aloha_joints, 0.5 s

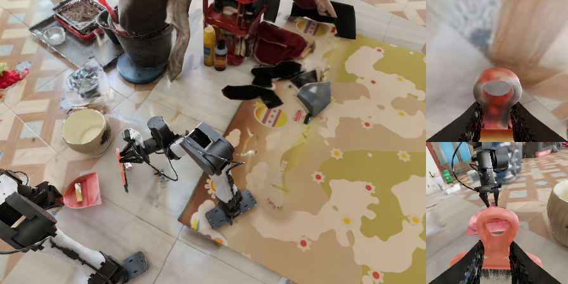R joints 19 104 45 42 -61 -3, 338 44 156, 15 97 -16, 96 -19 -21, 28. L joints 22 122 92 -70 15 -58, 350 330 43, -5 -30 -95, 99 -15 -1, 31. Camera -185 -43 1027, 42 -24 -88, -50 -87 0
[0.389, 2.127, 1.608, -1.216, 0.256, -1.010, 0.33, 0.334, 1.806, 0.778, 0.726, -1.067, -0.051, 0.30]

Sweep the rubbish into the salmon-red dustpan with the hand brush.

[0.127, 2.010, 1.491, -1.056, -0.028, -1.395, 0.00, 0.194, 1.996, 0.853, 1.045, -1.335, -0.086, 0.00]
